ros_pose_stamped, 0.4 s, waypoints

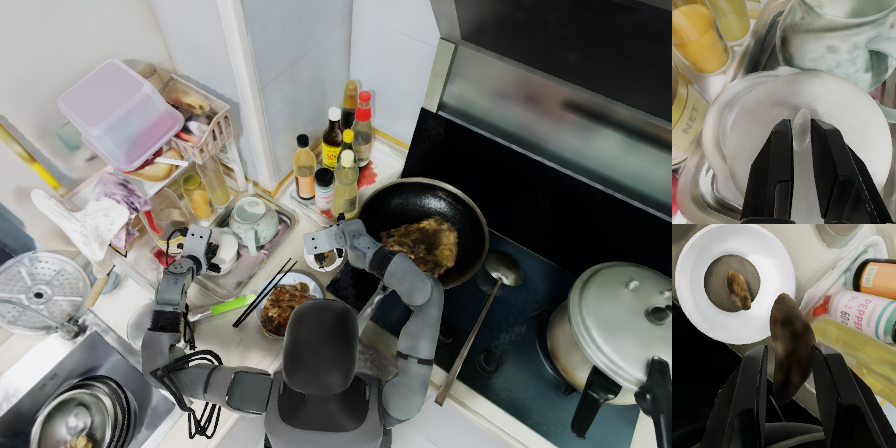R 389 16 145, 45 28 -85, 80 30 52, 22. L 350 316 121, 79 -13 -59, -22 -97 -7, 11. Camera -115 -16 1017, 53 3 -85, 7 -100 1
right_pose: {position: {x: 0.3893, y: 0.0165, z: 0.1454}, orientation: {x: 0.538, y: 0.797, z: 0.250, w: 0.111}}
right_gripper: {position: 0.0221}
left_pose: {position: {x: 0.3496, y: 0.3160, z: 0.1215}, orientation: {x: 0.885, y: -0.112, z: 0.451, w: 0.019}}
left_gripper: {position: 0.0109}

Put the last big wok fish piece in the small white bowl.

right_pose: {position: {x: 0.3937, y: 0.0350, z: 0.0615}, orientation: {x: 0.444, y: 0.861, z: 0.196, w: 0.151}}
right_gripper: {position: 0.0166}
left_pose: {position: {x: 0.3685, y: 0.3377, z: 0.0966}, orientation: {x: 0.878, y: -0.122, z: 0.463, w: -0.008}}
left_gripper: {position: 0.0072}
